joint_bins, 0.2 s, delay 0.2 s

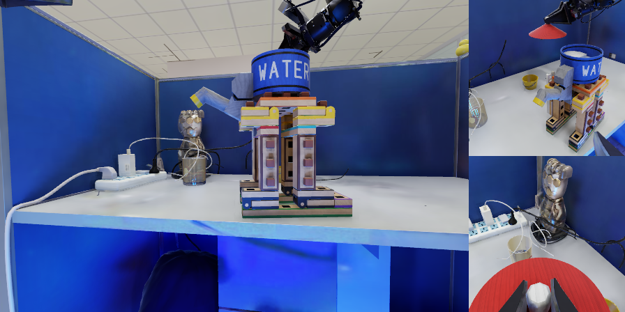R joints 7 106 109 -25 -37 -17, 522 -135 352, 65 69 -32, 73 -68 3, 16. L joints 6 35 43 -15 53 8, 232 193 340, 69 -72 -9, -73 -69 -1, 86. Camera -54 -23 124, 100 1 -4, 1 -100 -1

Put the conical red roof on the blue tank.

129 113 118 120 121 125 4 128 128 128 128 128 128 253
